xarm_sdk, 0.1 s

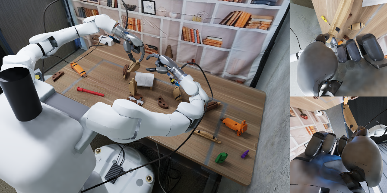R 544 -59 304, -20 88 -44, -82 -39 -41, 52, tips -66 -133 233, -64 -198 232, -28 -136 138, -7 -141 132, 7 -152 120. L 514 -2 324, -43 -25 -87, 74 -65 -18, 9, tips -58 158 216, -60 177 218, -32 148 126, -15 158 120, 5 162 111. Camera -231 -439 965, 60 31 -73, 46 -89 0
right.set_servo_cartesian([543.6, -59.2, 303.8, -137.0, 52.9, -27.8])
right.set_gripper_position(469)
right.move_thumb(-66.5, -132.8, 233.1)
right.move_index(-64.3, -197.6, 232.3)
right.move_middle(-28.2, -136.2, 137.6)
right.move_ring(-6.8, -141.0, 132.5)
right.move_little(6.9, -152.1, 120.4)
left.set_servo_cartesian([514.1, -1.6, 324.4, -168.6, 27.8, 54.0])
left.set_gripper_position(78)
left.move_thumb(-58.5, 157.7, 216.1)
left.move_index(-60.1, 177.0, 217.5)
left.move_middle(-31.8, 148.4, 125.6)
left.move_ring(-15.2, 157.6, 120.2)
left.move_little(4.6, 161.8, 111.0)

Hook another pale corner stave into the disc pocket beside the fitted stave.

right.set_servo_cartesian([543.5, -59.4, 303.5, -137.3, 53.0, -28.0])
right.set_gripper_position(497)
right.move_index(-64.2, -197.4, 232.3)
left.set_servo_cartesian([510.6, -25.1, 347.8, -169.0, 30.6, 51.2])
left.set_gripper_position(0)
left.move_thumb(-58.7, 157.2, 216.3)
